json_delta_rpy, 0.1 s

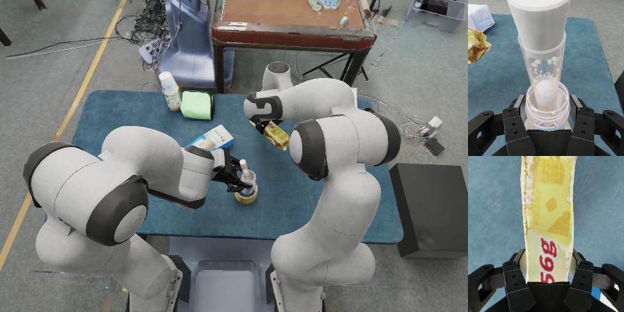R 567 -160 125, 0 0 -100, -66 75 0, 52. L 317 -71 151, 7 -81 -59, -100 -9 -1, 51. Camera -147 -22 1107, 50 0 -86, 1 -100 1

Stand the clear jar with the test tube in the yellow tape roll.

{"right": {"grip": 0.61}, "left": {"grip": 0.47}}
